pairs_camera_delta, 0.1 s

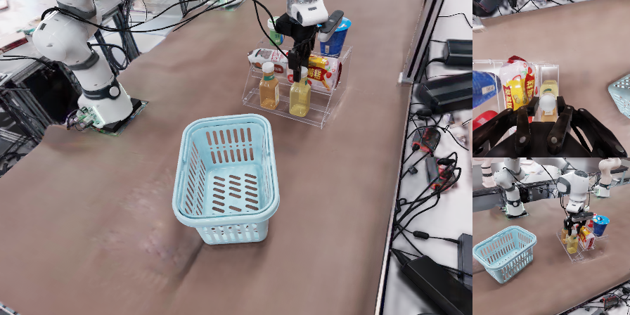R 200 -262 954, 12 66 75, -52 68 -52, 39. Camera 732, -12 -66 -74

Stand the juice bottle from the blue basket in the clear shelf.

position x=+0 y=+6 z=+6 rotation rx=+0.0 ry=+0.2 rz=-0.1 grip=-38
